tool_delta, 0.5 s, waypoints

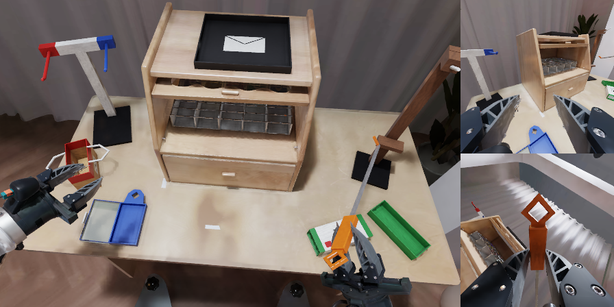R 199 490 177, -35 -54 76, 69 -70 -18, 24. L -319 568 325, 56 26 79, 82 0 -58, 60. Camera 821, 0 83 56, 100 0 0

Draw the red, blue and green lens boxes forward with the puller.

R537462456523526487476 L500500500500500500499
